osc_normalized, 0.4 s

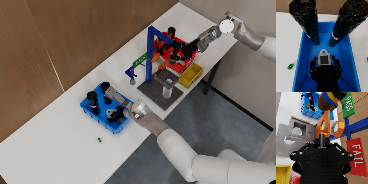R 589 -99 242, 44 70 -57, 80 -1 60, 16. L 682 231 20, 63 11 -77, 17 -99 0, 72. Camera 168 610 1183, 37 -40 -84, -73 -68 0

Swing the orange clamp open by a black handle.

[0.034, -0.001, 0.012, 0.002, 0.054, -0.009, 0.57, 0.000, 0.000, 0.000, 0.000, 0.000, 0.000, -0.99]
